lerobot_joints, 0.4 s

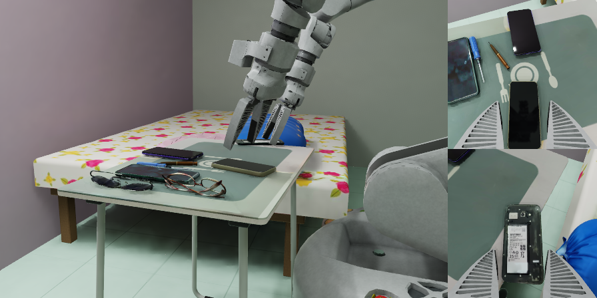R joints 29 -72 -110 -117 98 -38 -26, 478 -221 18, 34 18 -92, 47 -88 0, 85. L joints -42 51 122 -126 -129 12 56, 464 98 68, 37 -10 -92, -26 -97 0, 81. Camera 187 941 235, 35 -92 -21, -93 -36 1
{"right_j1.pos": 29.5, "right_j2.pos": -71.9, "right_j3.pos": -110.2, "right_j4.pos": -117.1, "right_j5.pos": 98.4, "right_j6.pos": -37.9, "right_j7.pos": -25.7, "right_grip.pos": 71, "left_j1.pos": -41.9, "left_j2.pos": 51.0, "left_j3.pos": 122.3, "left_j4.pos": -126.0, "left_j5.pos": -129.3, "left_j6.pos": 11.8, "left_j7.pos": 56.0, "left_grip.pos": 68}

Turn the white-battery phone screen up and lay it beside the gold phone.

{"right_j1.pos": 29.7, "right_j2.pos": -71.2, "right_j3.pos": -110.1, "right_j4.pos": -116.9, "right_j5.pos": 99.2, "right_j6.pos": -38.5, "right_j7.pos": -26.7, "right_grip.pos": 46, "left_j1.pos": -42.2, "left_j2.pos": 55.1, "left_j3.pos": 122.7, "left_j4.pos": -126.7, "left_j5.pos": -128.1, "left_j6.pos": 12.2, "left_j7.pos": 50.5, "left_grip.pos": 68}
